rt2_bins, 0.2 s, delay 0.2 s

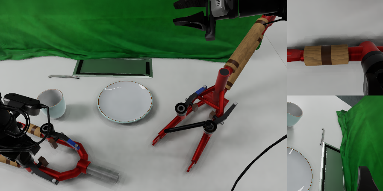R 503 -54 305, 27 90 -35, 81 -1 59, 34. L 245 309 76, -9 0 -100, -31 -95 2, 21. Camera 33 40 536, 67 -3 -75, 0 -100 3

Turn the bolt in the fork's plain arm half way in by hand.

0 128 128 128 128 128 128 168 128 128 128 121 128 52 214
